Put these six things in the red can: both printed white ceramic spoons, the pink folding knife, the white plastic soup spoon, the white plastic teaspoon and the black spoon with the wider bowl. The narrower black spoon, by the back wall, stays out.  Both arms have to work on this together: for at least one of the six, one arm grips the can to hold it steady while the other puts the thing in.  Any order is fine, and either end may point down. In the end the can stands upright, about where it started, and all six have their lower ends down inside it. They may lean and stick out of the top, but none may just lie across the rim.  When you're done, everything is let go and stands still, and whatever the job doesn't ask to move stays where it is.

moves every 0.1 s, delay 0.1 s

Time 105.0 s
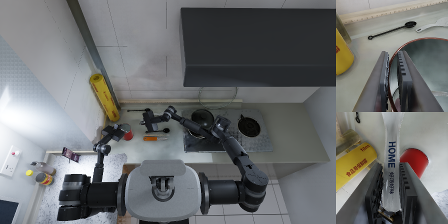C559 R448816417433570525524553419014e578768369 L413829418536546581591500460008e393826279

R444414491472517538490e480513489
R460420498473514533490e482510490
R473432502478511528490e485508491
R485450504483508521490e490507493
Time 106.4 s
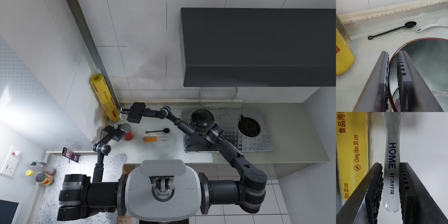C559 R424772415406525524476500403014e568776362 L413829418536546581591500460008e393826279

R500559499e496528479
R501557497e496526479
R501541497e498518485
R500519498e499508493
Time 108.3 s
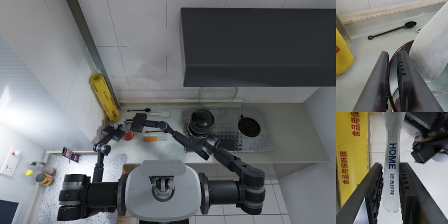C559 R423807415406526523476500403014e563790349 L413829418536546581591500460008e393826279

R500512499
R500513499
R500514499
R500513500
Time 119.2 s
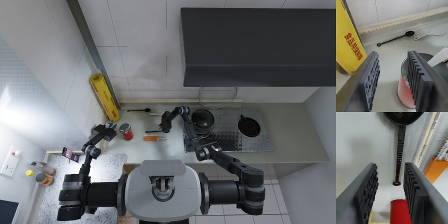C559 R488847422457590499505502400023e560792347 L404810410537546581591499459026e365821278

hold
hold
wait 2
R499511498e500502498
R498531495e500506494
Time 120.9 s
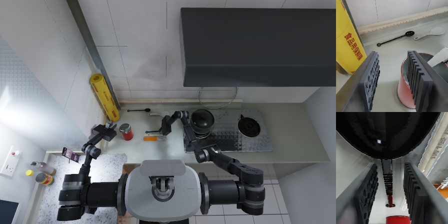C559 R487859418457590497506500400023e561794345 L404810410537546581591499459026e365821278

R504503502
R502503502
R500503500
R500502500
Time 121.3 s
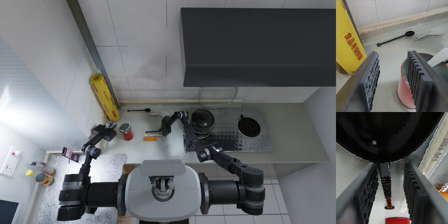C559 R487860419457590497506500400023e563794347 L404810410537546581591499459026e365821278

R500502500e509499505
R500500500
R500500500500500500500
R498497500
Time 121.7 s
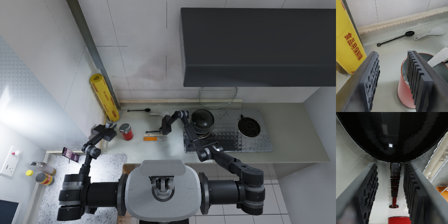C559 R488860420457590498505501400023e563794347 L404810410537546581591499459026e365821278

R499498501
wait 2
R501503499
R502505498
R502504498500500500477
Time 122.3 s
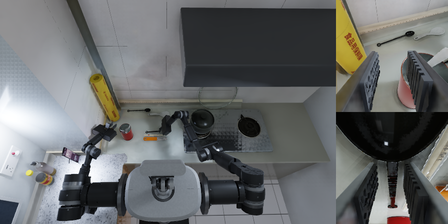C559 R488859420457590498505501400023e563794347 L404810410537546581591499459026e365821278

R501502499500500500477
R500501499500500500492
R500500500500500500493
R500500500500500500493
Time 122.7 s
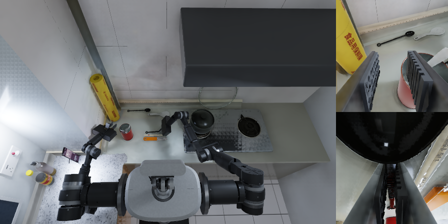C559 R487860419457590498506501400007e563795346 L404810410537546581591499459026e365821278

R500500500500500500493
R500494500
R500487500
R500472501e510497508
R500460501e512494511
R503474504
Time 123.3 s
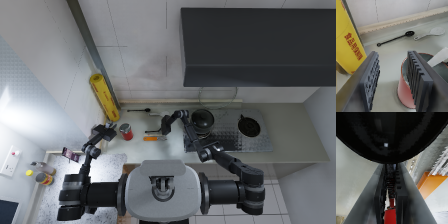C559 R487852418456590497506500400007e565794347 L404810410537546581591499459026e365821278

R502493502
R500500500
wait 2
R495492502504497501493e498500499
R480471506514490502493e492502494
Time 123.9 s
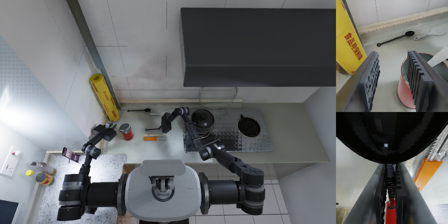C559 R487847419456590499507502400007e566793349 L404810410537546581591499459026e365821278

R464444509526483504493e485503490
R454423506533479505493e480504486
R455416500534480505493e479503485
R463422495530484505493e482502486
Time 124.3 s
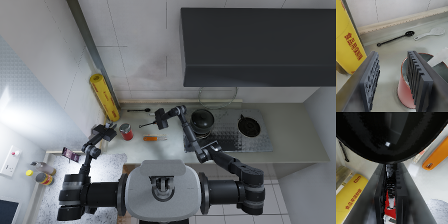C559 R474823423450584521529540413007e561794345 L404810410537546581591499459026e365821278

R478447494519490503493e488502491
R491479496507496501493e495500496
R497495499
hold
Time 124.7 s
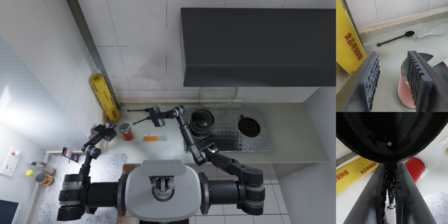C559 R466805421443575533537560429007e557795342 L404810410537546581591499459026e365821278

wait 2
R496498501503498499493e500500500
R486493504511493496493e500496503
R474487507522487493493e500492507
R462479508532481489493e500488511
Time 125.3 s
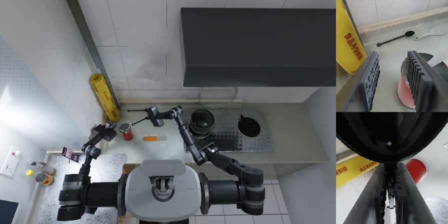C559 R460802422443572540547568445007e556793343 L404810410537546581591499459026e365821278

R454475506539477485493e500484515
R448471502544474482493e500481517
R446470496548472480493e500479518
R446472488549472479493e501479518
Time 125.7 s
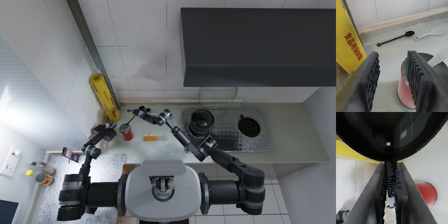C559 R439791423439552560573567515007e557787349 L404810410537546581591499459026e365821278

R450478482547473479493e501479517
R457483479544475480493e501480516
R466489478537479483493e502482513
R475494481528485487493e501486510
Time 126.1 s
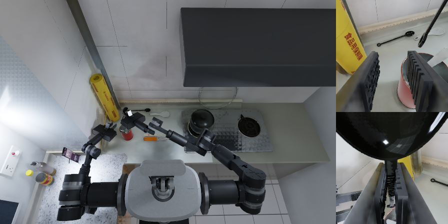C559 R423784416429532563570523568007e557780354 L404810410537546581591499459026e365821278

R486497489517491492493e500491506
R495499495507496497493e500496503
R499500499
hold
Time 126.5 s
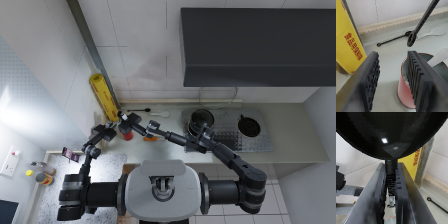C559 R417783412425525560563500578007e557777356 L404810410537546581591499459026e365821278

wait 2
R501506500
R503511499
R503515498
R503516497
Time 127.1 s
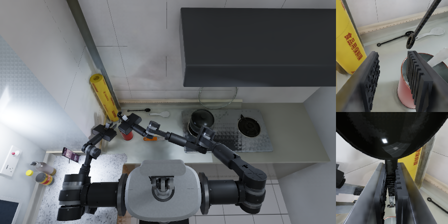C559 R418784411424525561562500578007e558778356 L404810410537546581591499459026e365821278

R503515497
R504515497
R502511498
R501512499
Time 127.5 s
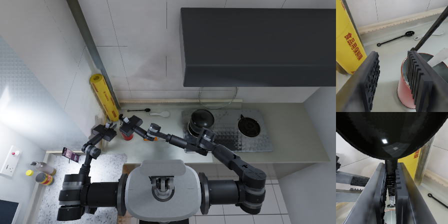C559 R419790410425525561563500578007e559782354 L404810410537546581591499459026e365821278

R500513500
R500516500
R500516500
R500516499
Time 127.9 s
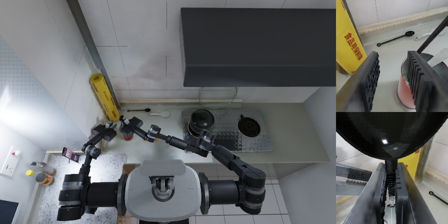C559 R419795411424525561562500578007e559784353 L404810410537546581591499459026e365821278

R500515500
R500515500e499501498
R499516501
R499515501
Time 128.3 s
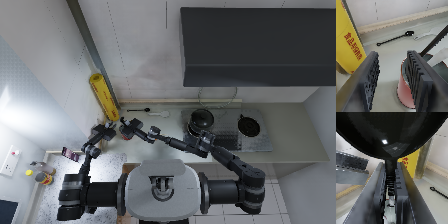C559 R419803411425525561563499578007e559786351 L404810410537546581591499459026e365821278

R500511500
R499512500
R499513500
R499515500
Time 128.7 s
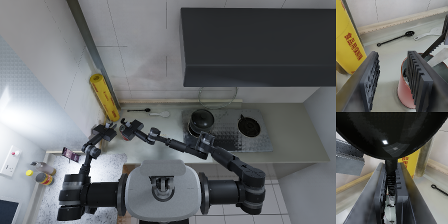C559 R419808411425525561563499578007e559787349 L404810410537546581591499459026e365821278

R499513500
R499512500
R500511500
R500511500
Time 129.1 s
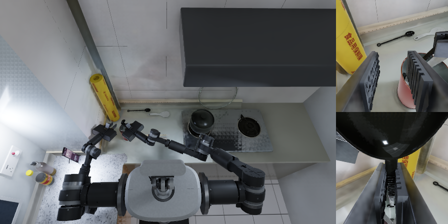C559 R419812412425525561563499578007e558789347 L404810410537546581591499459026e365821278

R500510499
R500506499
R500506500
R500507500
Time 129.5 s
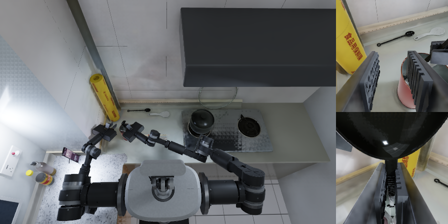C559 R419816412425525561563499578007e558790346 L404810410537546581591499459026e365821278

R500507500
R500506500
R500506499
R499504499
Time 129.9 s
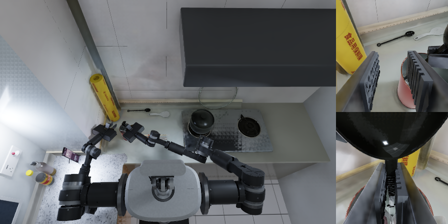C559 R419818412425525561563499578007e557791345 L404810410537546581591499459026e365821278

R500504500
R500503500
R500504500
R500504500
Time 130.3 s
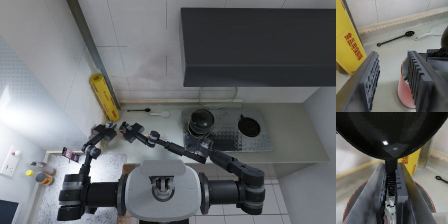C559 R419819412425525561563499578007e557791344 L404810410537546581591499459026e365821278

R500503500
R500503499
R499502499
R499503500
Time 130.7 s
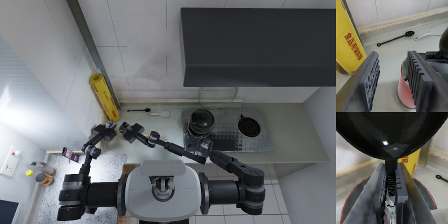C559 R419821412425525561563499578007e556792343 L404810410537546581591499459026e365821278

R500502500
R500502500
R500502500
R500503500
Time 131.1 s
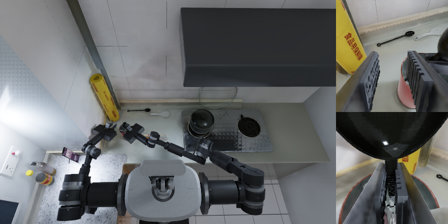C559 R419821412425525561563500578007e556792343 L404810410537546581591499459026e365821278

R500503500
R500502500
R500502500
R500502499
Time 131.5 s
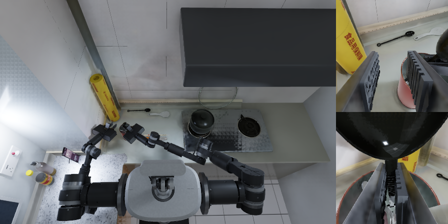C559 R419822412425525561563499578007e556792343 L404810410537546581591499459026e365821278

R500503499
hold
hold
hold
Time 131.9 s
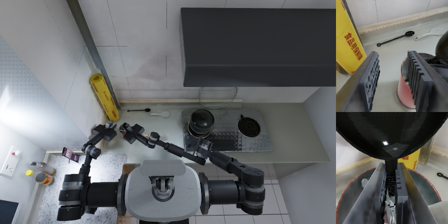C559 R419823412425525561563500578007e556793342 L404810410537546581591499459026e365821278

hold
hold
R500500500500500500515
R500499500500500500515
R500500500500500500508
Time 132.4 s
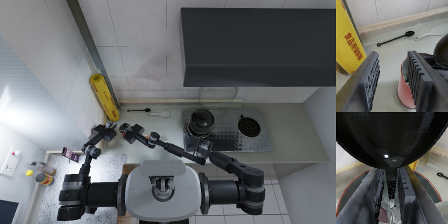C559 R419823411425525561563500578017e556793342 L404810410537546581591499459026e365821278

hold
hold
hold
R498498499500500500510
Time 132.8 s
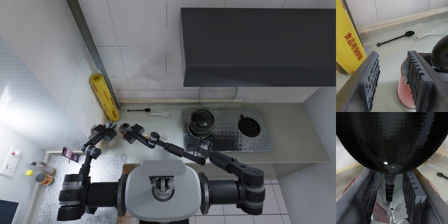C559 R419823412425525561563500578021e556793342 L404810410537546581591499459026e365821278

R497497497500500500510
R495497494500500500518
R494497493500500500515
R498497494500500500507
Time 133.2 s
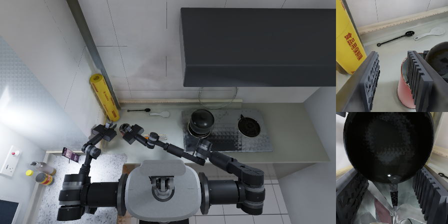C559 R418823410425525561563500578043e555793341 L404810410537546581591499459026e365821278

R502498496
R507498494
R510497492
R511497491
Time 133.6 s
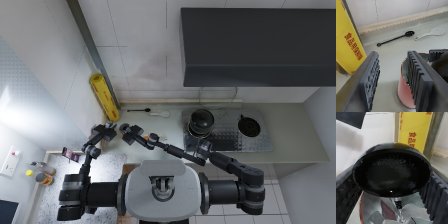C559 R418820408425525561563500578047e556794341 L404810410537546581591499459026e365821278

R509498493
R509498493
R510497492
R511497491
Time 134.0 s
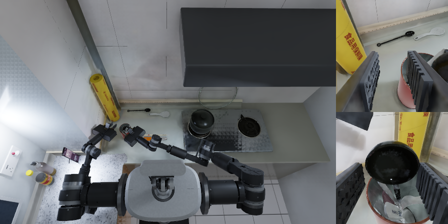C559 R422819404425525561563500578047e561797341 L404810410537546581591499459026e365821278

R511497491
R511497491
R511496492
R508498494
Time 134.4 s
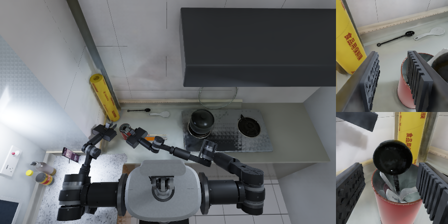C559 R426817401425525561563500578047e567799341 L404810410537546581591499459026e365821278

R508497494
R510495493
R511494493
R511494494
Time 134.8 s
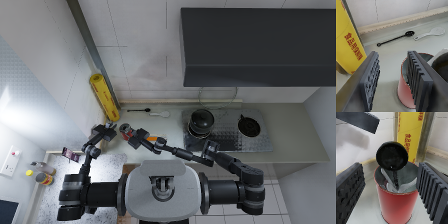C559 R430815398425525561563500578047e571800342 L404810410537546581591499459026e365821278

R511494493
R511494493
R510495494
R509495495
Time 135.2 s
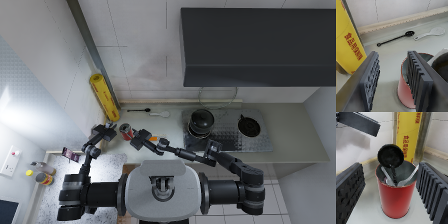C559 R434812395425525561563500578047e575801342 L404810410537546581591499459026e365821278

R506497496
R516487492
R529477487
R520484492
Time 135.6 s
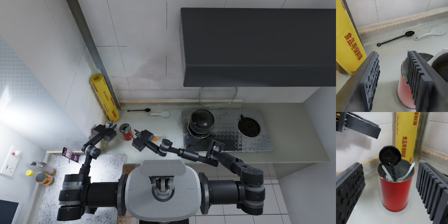C559 R442807391425525561563501578047e580802343 L404810410537546581591499459026e365821278

R507496499
hold
hold
hold
